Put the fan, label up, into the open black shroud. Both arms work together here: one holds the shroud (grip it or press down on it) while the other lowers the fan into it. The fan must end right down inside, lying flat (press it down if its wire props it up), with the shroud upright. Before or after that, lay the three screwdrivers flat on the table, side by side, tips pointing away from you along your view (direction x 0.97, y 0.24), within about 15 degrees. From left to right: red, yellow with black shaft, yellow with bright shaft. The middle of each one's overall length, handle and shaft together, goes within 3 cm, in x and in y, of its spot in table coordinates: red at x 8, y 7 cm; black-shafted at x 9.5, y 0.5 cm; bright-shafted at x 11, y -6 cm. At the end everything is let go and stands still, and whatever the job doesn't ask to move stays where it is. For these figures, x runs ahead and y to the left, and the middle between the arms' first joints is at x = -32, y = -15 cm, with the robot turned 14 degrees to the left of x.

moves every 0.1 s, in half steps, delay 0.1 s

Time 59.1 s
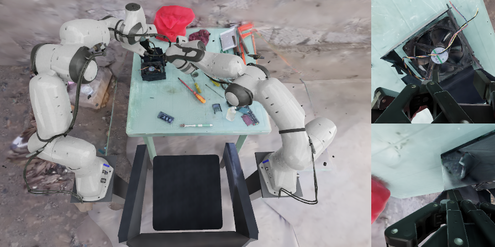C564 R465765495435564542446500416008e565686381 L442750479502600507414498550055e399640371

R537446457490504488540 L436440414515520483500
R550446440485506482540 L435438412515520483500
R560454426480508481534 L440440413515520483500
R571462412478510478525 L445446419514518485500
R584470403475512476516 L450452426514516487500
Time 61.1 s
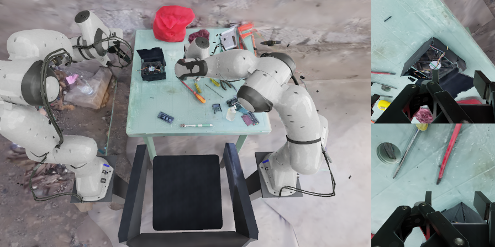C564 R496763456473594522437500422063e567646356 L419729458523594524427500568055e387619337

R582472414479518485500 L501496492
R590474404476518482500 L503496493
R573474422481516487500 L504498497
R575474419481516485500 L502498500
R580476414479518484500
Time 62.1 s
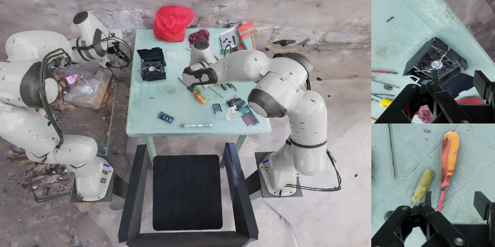C564 R516766433497600504431501427063e571637347 L419729457524594525427501569055e387619335

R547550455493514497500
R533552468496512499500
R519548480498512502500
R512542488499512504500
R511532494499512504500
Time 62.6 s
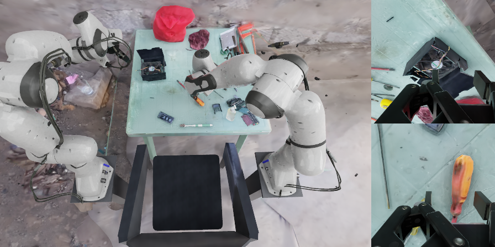C564 R521776427502600501430502428063e570639347 L419729457524594525427501569055e387619335

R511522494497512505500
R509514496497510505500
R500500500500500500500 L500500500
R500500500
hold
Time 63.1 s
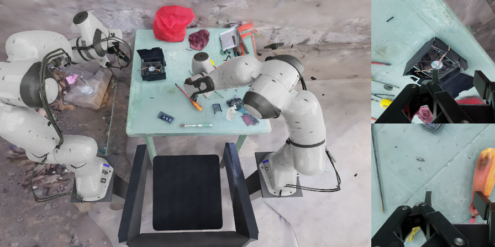C564 R520779427502600501431502427063e568641348 L419729457524594525427501569055e387619335

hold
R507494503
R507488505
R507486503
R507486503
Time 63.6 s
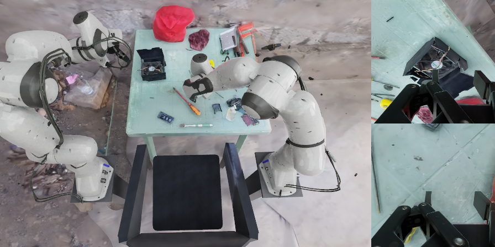C564 R520781426503600501432503427063e567642348 L419729457524594525427501569055e387619335

R506488499
R506488497
R503492493
R504496491
R506498491
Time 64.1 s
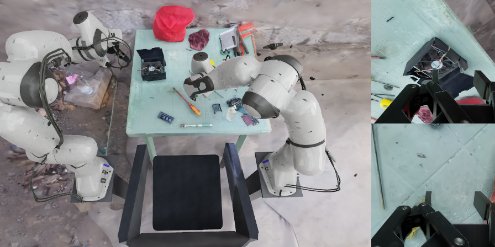C564 R520779428502600502431503427063e567641348 L419729457524594525427501569055e387619335

R506500491
R505502493
R501500494
hold
hold
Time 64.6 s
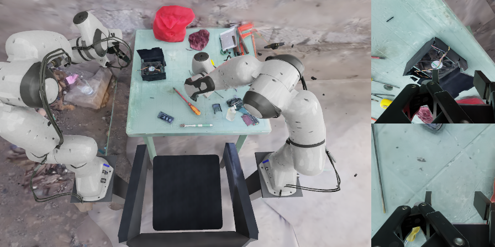C564 R521779427502600501431502428063e568640348 L419729457524594525427501569055e387619335

hold
R498486498
R498472498
R496456487
R493442475
R488452447498504500500
R484464424498506502500
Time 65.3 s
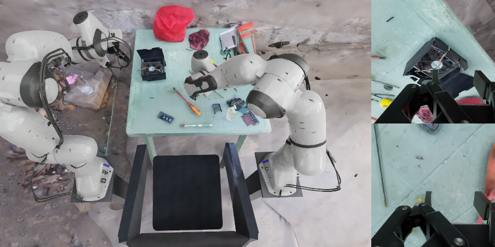C564 R520773425502600501431502428063e571638346 L419729457524594525427501569055e387619335

R489482429
R490500425498506502500
R489512429498506502500
R490514447
R489528459
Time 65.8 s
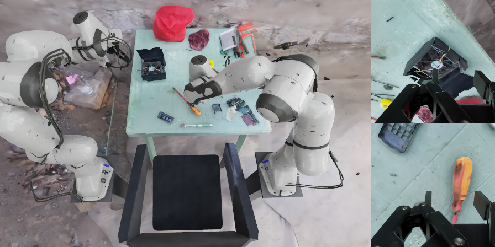C564 R517771411502600499429500430063e574633341 L419729457524594525427501569055e387619335

R489536472
R491536483503504504500
R491540494503504504500
R491542504503504504500
R490542510
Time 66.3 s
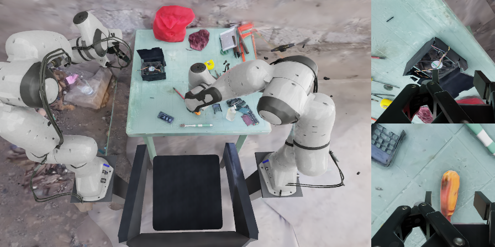C564 R516775404502600498428500430063e574633339 L419729457524594525427501569055e387619335

R490542512
R490540514
R491532516
R491530516
R489530516
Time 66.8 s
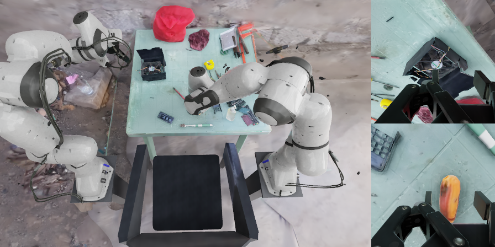C564 R516779404502600499427501431063e571635340 L419729457524594525427501569055e387619335

R489530516
R489528516
R489524518
R487520519
R487516519
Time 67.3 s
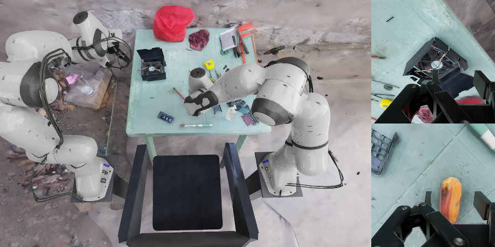C564 R517781404502600499427501432063e570636340 L419729457524594525427501569055e387619335

R487516519
R487516519
R489514516
R490512514
R493508507
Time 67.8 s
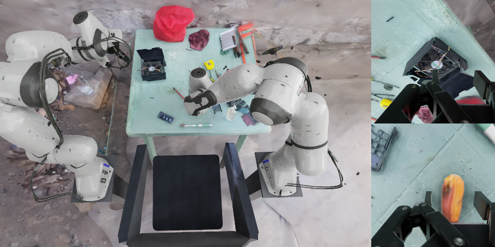C564 R516783405501600499427500432063e569637341 L419729457524594525427501569055e387619335

R494502503
hold
R500496498
R502496498
R504496497
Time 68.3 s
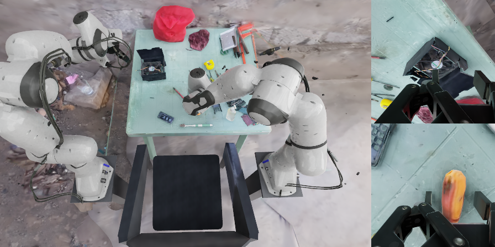C564 R515784406500600500427500431063e568638341 L419729457524594525427501569055e387619335

R504496497
R504496497
R504496497
R504496497
R504496497
R504496497
R504496497
R504496497
R504496497
R504498497
R504498497
R504500497
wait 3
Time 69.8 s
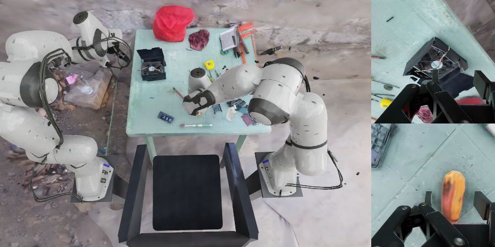C564 R515783406500600499427500431063e569638341 L419729457524594525427501569055e387619335

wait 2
R500500500500500500460
R500500500500500500460
R500500500500500500460
R500500500500500500460
R500500500500500500460
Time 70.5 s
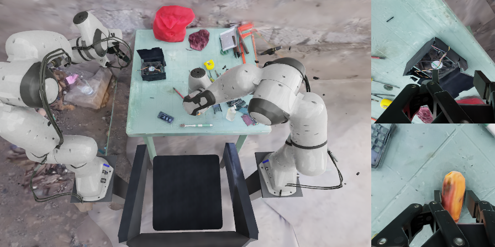C564 R515783406500600499427500431037e569638341 L419729457524594524427501569055e387619335

R500500500500500500468
R500500500500500500471
R500500500500500500471
R500500500500500500471
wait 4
R500484500
R500466500
R488434502
R480406502
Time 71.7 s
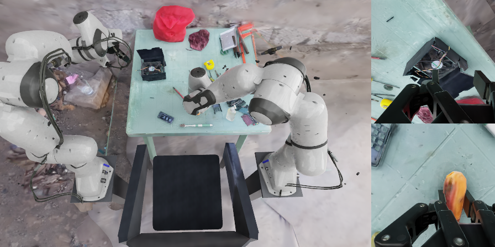C564 R515782406500600500427500431030e570637341 L419729457524594524427501569055e387619335

R465404500500512498490
R451412501500524498490
R436436504502538498490
R426456509501548496490
R413476514503552493490
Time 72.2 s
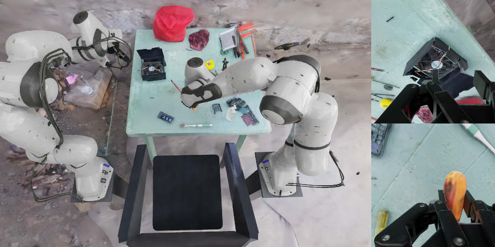C564 R508767406498600498421497439030e575632339 L419729457524594524427501569055e387619335

R404488519503554493490
R421500522503542493490
R415512524503542493490
R407520523503546493490
R414520520503540493490
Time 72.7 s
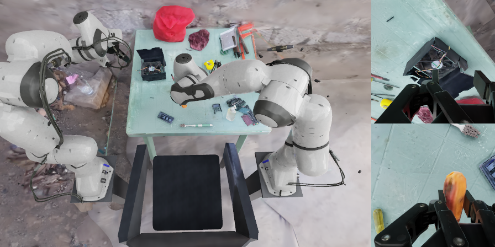C564 R496762407498600499407497462030e570635338 L419729457524594524427501569055e387619335

R409528516501542496490
R407534515501548496490
R413542516501550496490
R419546515501548496490
R429560511501534496490
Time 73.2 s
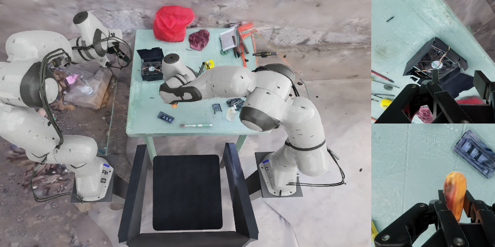C564 R483765409498600499401498488030e562643339 L419729457524594524427501569055e387619335

R437568509501522496490
R446568506501512496490
R458564504499508496490
R466558504500506498490
R472550505498506500490
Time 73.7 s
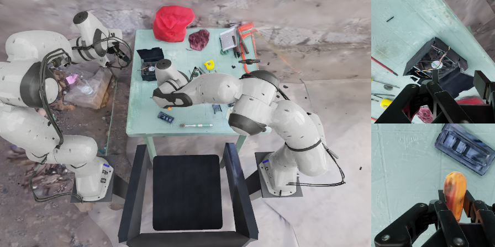C564 R477774410500600500400500497030e555652340 L419729457524594524427501569055e387619335

R474542505
R474538505
R474532505
R474532503
R474532503
